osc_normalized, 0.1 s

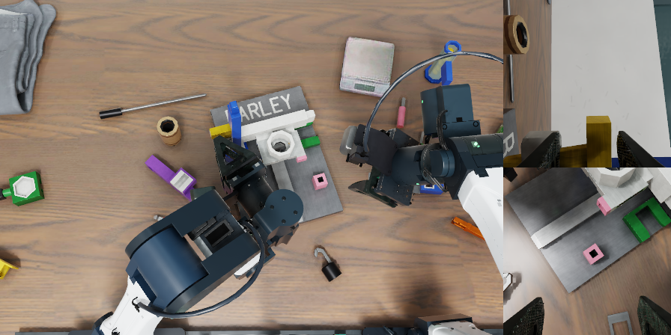R 276 -141 166, 21 52 -83, 95 -31 4, 59. L 335 90 130, 83 56 0, 2 -2 100, 35. Camera 22 38 925, 33 0 -95, 0 -100 0

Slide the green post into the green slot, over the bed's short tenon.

[0.014, -0.062, -0.019, -0.011, 0.017, -0.115, -0.27, 0.000, 0.000, 0.000, 0.000, 0.000, 0.000, 0.20]
